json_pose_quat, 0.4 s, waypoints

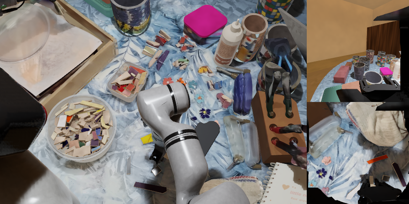R 298 -100 11, 0 0 -100, -99 -13 0, 21. L 426 311 241, 92 -29 -27, -30 -95 1, 62. Camera 70 -263 959, 31 27 -91, 65 -76 0
{"right": {"position": [0.298, -0.100, 0.011], "rotation": [0.001, 0.751, -0.660, 0.002], "gripper": 0.021}, "left": {"position": [0.426, 0.311, 0.241], "rotation": [0.095, 0.789, -0.117, 0.596], "gripper": 0.062}}

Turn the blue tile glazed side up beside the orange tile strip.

{"right": {"position": [0.299, -0.099, 0.030], "rotation": [-0.017, 0.752, -0.659, -0.022]}}
